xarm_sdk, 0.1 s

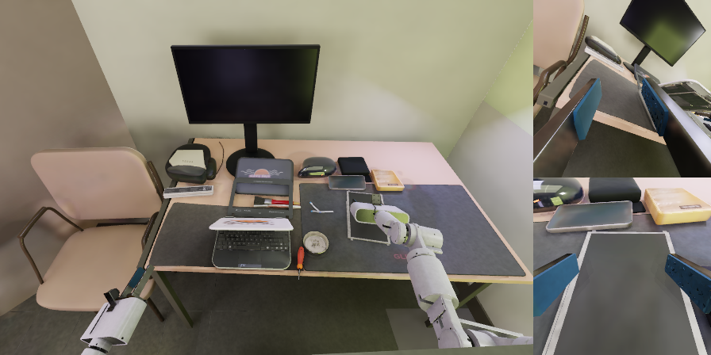R 685 -407 47, 81 -16 -57, -19 -98 0, 88. L 420 339 96, 98 -21 -5, -15 -80 58, 42. Base. Camera 59 -1 788, 73 -3 -68, -4 -100 0
right.set_servo_cartesian([685.4, -407.4, 47.0, 179.9, -55.3, -10.8])
right.set_gripper_position(798)
left.set_servo_cartesian([419.6, 339.2, 95.7, 95.0, -54.7, 73.5])
left.set_gripper_position(377)
base.move(0.0, 0.0, 0.0)

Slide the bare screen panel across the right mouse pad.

right.set_servo_cartesian([684.9, -408.4, 45.6, 179.8, -55.6, -10.8])
left.set_servo_cartesian([419.6, 339.2, 95.7, 94.9, -54.6, 73.6])
left.set_gripper_position(367)
